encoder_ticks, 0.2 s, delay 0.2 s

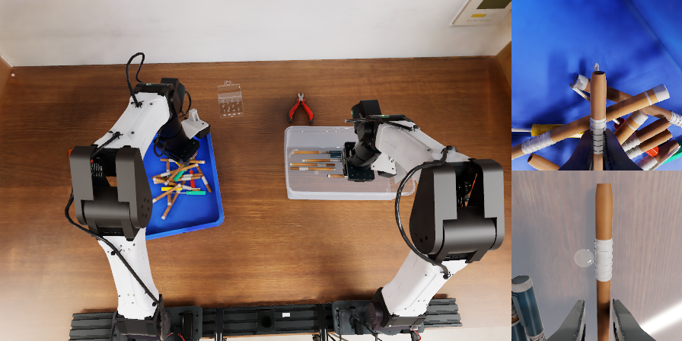R joints 2 115 74 -49 0 94, 355 -242 20, -1 0 -100, -100 5 1, 18. L joints -5 128 102 -69 3 31, 400 207 36, -14 -5 -99, -58 -81 12, 7. Camera 67 30 794, 37 -2 -93, -3 -100 1
2068,3355,2889,1490,2048,3116,18,1986,3507,3208,1261,2081,2404,7

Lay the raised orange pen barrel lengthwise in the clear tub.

2071,3178,2874,1492,2049,3118,18,1975,3429,3202,1243,2095,2400,0
